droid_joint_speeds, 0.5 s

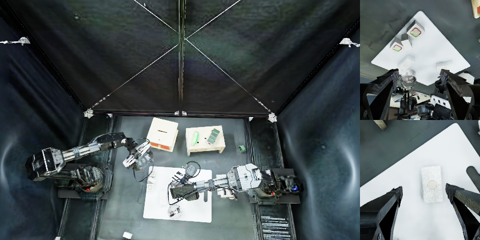R joints 9 31 -10 -22 90 139, 11 -48 82, 43 -29 -85, -57 -82 -1, 62. L joints 29 -17 34 -31 61 87, 64 162 174, -31 -41 -86, 70 -71 8, 62. Camera -206 -7 1256, 44 1 -90, 2 -100 1

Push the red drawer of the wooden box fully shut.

[0.00, 0.00, 0.01, 0.00, -0.01, 0.00, 0.00, -0.07, -0.01, 0.00, 0.03, 0.01, -0.04, 0.01]
